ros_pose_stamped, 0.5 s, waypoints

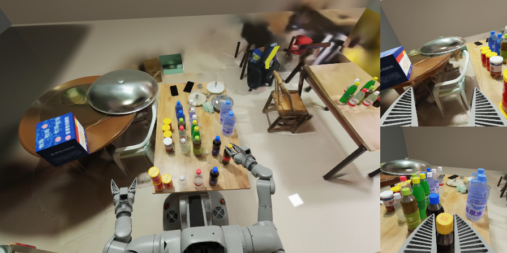R 582 -256 235, 85 34 -40, 37 -93 0, 36. L 382 405 270, 90 23 -36, 13 -95 -27, 118. Camera -74 28 1301, 62 -3 -78, -7 -100 -3
right_pose: {position: {x: 0.5824, y: -0.2563, z: 0.2353}, orientation: {x: -0.821, y: -0.157, z: -0.538, w: 0.104}}
right_gripper: {position: 0.0356}
left_pose: {position: {x: 0.3822, y: 0.4055, z: 0.2701}, orientation: {x: -0.825, y: 0.019, z: -0.543, w: 0.152}}
left_gripper: {position: 0.1183}

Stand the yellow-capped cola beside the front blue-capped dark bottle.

right_pose: {position: {x: 0.5828, y: -0.2580, z: 0.2483}, orientation: {x: -0.819, y: -0.156, z: -0.542, w: 0.104}}
right_gripper: {position: 0.0293}
left_pose: {position: {x: 0.3822, y: 0.4057, z: 0.2702}, orientation: {x: -0.826, y: 0.019, z: -0.543, w: 0.152}}
